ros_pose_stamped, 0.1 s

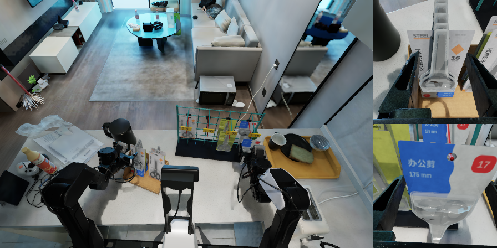R 437 -311 285, 98 -5 -18, -5 -100 0, 83. L 403 274 224, 82 -26 -51, -30 -95 0, 47. Camera -43 -19 1051, 62 2 -79, 6 -100 1
right_pose: {position: {x: 0.4368, y: -0.3114, z: 0.2849}, orientation: {x: 0.767, y: -0.020, z: 0.641, w: 0.018}}
right_gripper: {position: 0.0835}
left_pose: {position: {x: 0.4026, y: 0.2736, z: 0.2237}, orientation: {x: 0.858, y: -0.134, z: 0.490, w: 0.076}}
left_gripper: {position: 0.0471}

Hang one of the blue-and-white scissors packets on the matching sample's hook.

right_pose: {position: {x: 0.4416, y: -0.3136, z: 0.2795}, orientation: {x: 0.768, y: -0.022, z: 0.640, w: 0.017}}
right_gripper: {position: 0.0427}
left_pose: {position: {x: 0.4054, y: 0.2714, z: 0.2225}, orientation: {x: 0.858, y: -0.134, z: 0.491, w: 0.076}}
left_gripper: {position: 0.0483}
